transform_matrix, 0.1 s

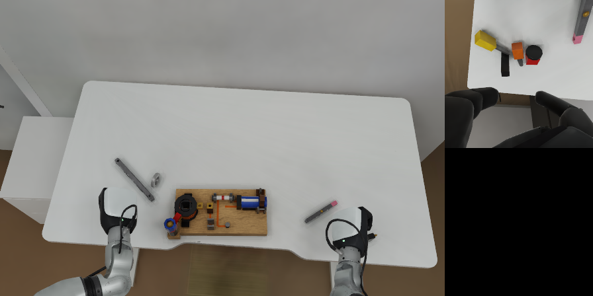R 289 -407 120, 25 -60 -76, 95 32 7, 42, tips -10 81 194, -13 141 197, -17 98 120, -37 101 116, -58 103 121. L 332 249 164, 34 37 -86, 94 -18 29, 0, tips -6 97 190, -6 112 193, 5 92 124, 26 97 121, 46 101 126. Camera -3 -30 1193, 45 0 -89, 0 -100 0
right matrix: -0.199 0.946 0.255 0.289 0.732 0.316 -0.603 -0.407 -0.652 0.066 -0.756 0.120; gripper: 0.042; thumb: -0.010 0.081 0.194; index: -0.013 0.141 0.197; middle: -0.017 0.098 0.120; ring: -0.037 0.101 0.116; little: -0.058 0.103 0.121
left matrix: 0.048 0.940 0.337 0.332 0.909 -0.180 0.375 0.249 0.413 0.289 -0.864 0.164; gripper: 0.000; thumb: -0.006 0.097 0.190; index: -0.006 0.112 0.193; middle: 0.005 0.092 0.124; ring: 0.026 0.097 0.121; little: 0.046 0.101 0.126

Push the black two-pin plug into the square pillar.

right matrix: -0.250 0.942 0.225 0.279 0.687 0.336 -0.644 -0.426 -0.683 -0.006 -0.731 0.097; gripper: 0.040
left matrix: 0.047 0.940 0.337 0.333 0.909 -0.180 0.376 0.249 0.414 0.289 -0.863 0.164
